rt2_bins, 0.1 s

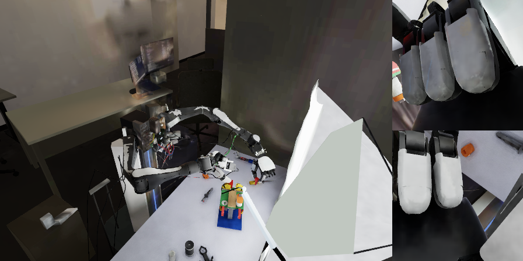R 445 56 257, 47 12 -88, 50 -85 15, 87, tips 28 130 77, 32 17 84, 22 77 10, 38 76 -3, 52 74 -17. L 558 260 103, -31 -59 -75, 89 -45 -1, 20, tips 33 -91 73, 34 -44 75, 21 -71 12, 35 -70 -1, 51 -70 -13. Camera 782 -809 1092, -45 72 -53, 85 53 0

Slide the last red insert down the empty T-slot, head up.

0 128 128 129 127 122 132 3 128 128 128 128 128 128 128 128 128 128 128 128 128 128 128 126 124 132 131 129 124 255 128 128 128 128 128 128 128 128 128 128 128 128 128 128 128
